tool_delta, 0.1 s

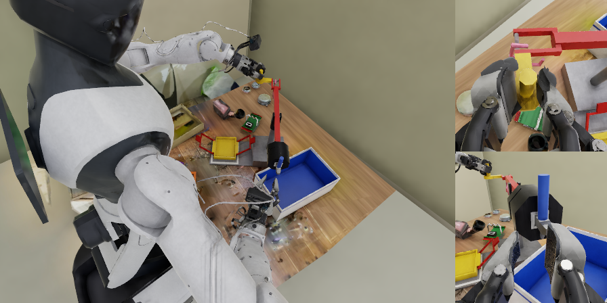R 141 658 362, 37 -26 89, 93 2 -38, 26. L 149 618 858, 89 42 -19, -19 -4 -98, 17. Camera 919, 0 81 58, 100 0 0

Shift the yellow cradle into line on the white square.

R488477509496489503502 L488497499502495502494
